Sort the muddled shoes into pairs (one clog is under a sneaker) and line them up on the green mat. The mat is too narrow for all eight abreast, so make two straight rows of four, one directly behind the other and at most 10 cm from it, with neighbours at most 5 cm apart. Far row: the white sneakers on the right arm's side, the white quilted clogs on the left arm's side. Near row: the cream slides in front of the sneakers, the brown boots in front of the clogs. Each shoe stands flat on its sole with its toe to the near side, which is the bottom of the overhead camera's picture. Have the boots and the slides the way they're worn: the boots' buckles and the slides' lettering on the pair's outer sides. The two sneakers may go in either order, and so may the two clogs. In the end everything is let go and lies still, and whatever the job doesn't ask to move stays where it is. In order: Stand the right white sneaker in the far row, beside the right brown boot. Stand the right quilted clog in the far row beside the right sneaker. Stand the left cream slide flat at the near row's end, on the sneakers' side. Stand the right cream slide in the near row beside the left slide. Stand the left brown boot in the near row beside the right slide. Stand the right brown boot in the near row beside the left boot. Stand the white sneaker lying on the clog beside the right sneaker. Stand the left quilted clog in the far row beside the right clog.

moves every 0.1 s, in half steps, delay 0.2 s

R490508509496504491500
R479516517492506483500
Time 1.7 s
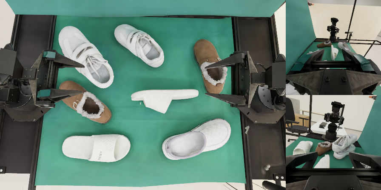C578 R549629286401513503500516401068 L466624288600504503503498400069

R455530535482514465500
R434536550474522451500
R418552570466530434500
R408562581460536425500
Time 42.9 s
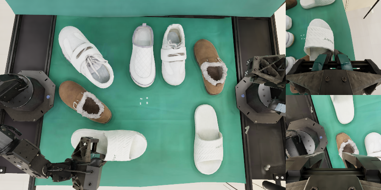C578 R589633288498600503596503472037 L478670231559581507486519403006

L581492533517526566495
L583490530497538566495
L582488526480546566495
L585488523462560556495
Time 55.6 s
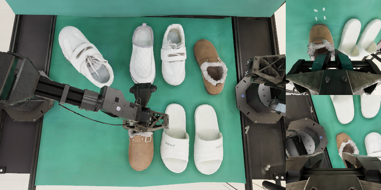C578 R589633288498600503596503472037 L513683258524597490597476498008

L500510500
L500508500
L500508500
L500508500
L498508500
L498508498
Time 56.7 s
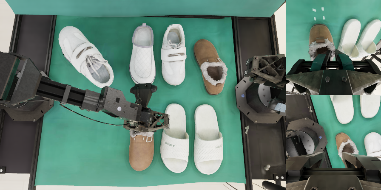C578 R589633288497600503596503472037 L514684258526596490597474499016

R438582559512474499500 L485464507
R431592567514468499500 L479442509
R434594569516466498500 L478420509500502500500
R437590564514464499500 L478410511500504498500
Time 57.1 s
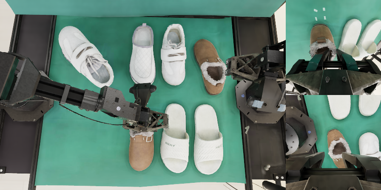C578 R579644296497600508599504485037 L512682259524596490597475499023

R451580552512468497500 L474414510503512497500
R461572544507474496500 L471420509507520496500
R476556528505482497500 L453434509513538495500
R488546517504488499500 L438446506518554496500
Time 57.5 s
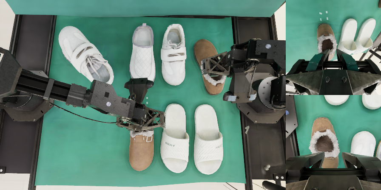C578 R569659307496599514600504506037 L508671260523597490597476494023

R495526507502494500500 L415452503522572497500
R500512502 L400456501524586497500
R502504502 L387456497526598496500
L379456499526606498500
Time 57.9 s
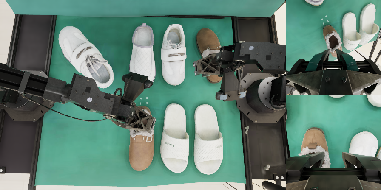C578 R566666310495599515599503512037 L497663261521597493588478457023

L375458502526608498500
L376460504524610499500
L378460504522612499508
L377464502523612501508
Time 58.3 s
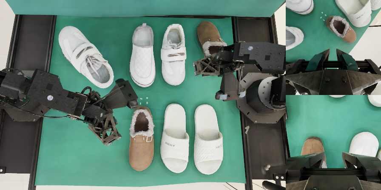C578 R566666310496599515599502512037 L477655261519598494541487410023

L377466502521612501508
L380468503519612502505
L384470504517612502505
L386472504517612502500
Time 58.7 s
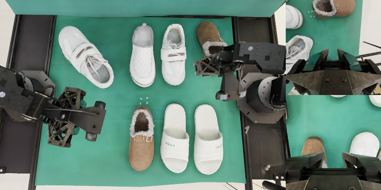C578 R566666310496599516599502512037 L456648261515599495471500404034

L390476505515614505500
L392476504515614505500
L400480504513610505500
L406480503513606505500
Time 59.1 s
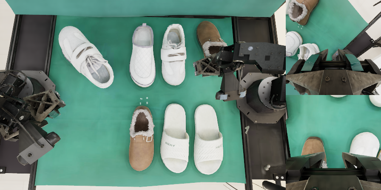C578 R566666310496599516599502512037 L436642261512599494415507448037

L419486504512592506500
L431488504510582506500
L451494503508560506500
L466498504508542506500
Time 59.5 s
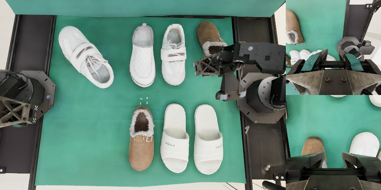C578 R566666310496599516599502512037 L422638262508600494400508503037

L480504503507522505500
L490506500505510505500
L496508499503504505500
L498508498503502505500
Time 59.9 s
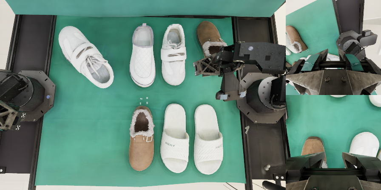C578 R566666310496599516599502512037 L415636263506600495405507532037

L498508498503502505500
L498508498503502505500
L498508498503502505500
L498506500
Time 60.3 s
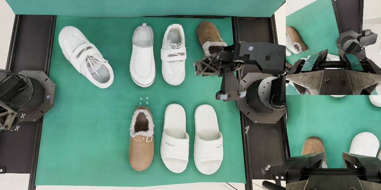C578 R566666310496599516599502512037 L415636263506600495406507533037

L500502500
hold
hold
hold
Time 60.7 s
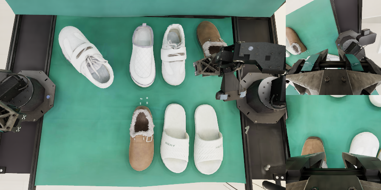C578 R566666310496599516599502512037 L415637263504600497406504534037

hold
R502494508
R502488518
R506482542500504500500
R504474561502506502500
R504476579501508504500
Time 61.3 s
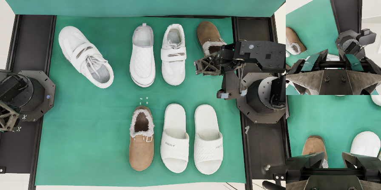C578 R567666312497599516599501513037 L415637263503600497406504534037

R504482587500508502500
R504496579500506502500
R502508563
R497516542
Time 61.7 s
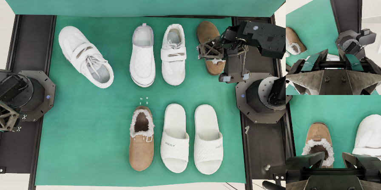C578 R569663324497599516600501510037 L415637263503600497406504534037

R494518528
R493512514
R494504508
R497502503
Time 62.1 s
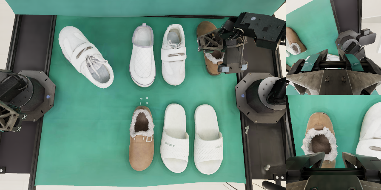C578 R570666331497599516600502509037 L415637263503600497406504534037

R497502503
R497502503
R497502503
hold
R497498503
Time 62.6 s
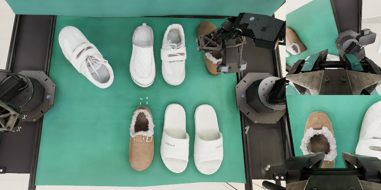C578 R570667331497599516600502509037 L415637263503600497406504534037

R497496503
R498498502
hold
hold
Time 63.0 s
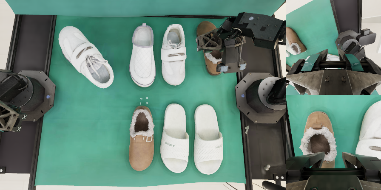C578 R570667331497599516600502509037 L415637263503600497406504534037

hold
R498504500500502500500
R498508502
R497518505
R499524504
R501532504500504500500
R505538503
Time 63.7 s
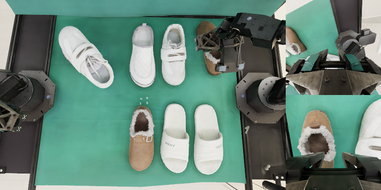C578 R569668332496599516600502509037 L415637263503600497406504534037

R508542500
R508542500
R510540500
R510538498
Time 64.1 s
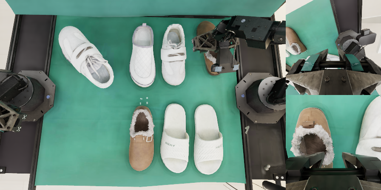C578 R567673334496599517600503508037 L415637263503600497406504534037

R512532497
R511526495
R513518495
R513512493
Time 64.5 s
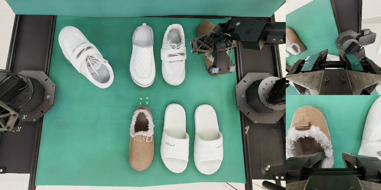C578 R567678334495598517600503508037 L415637263503600497406504534037

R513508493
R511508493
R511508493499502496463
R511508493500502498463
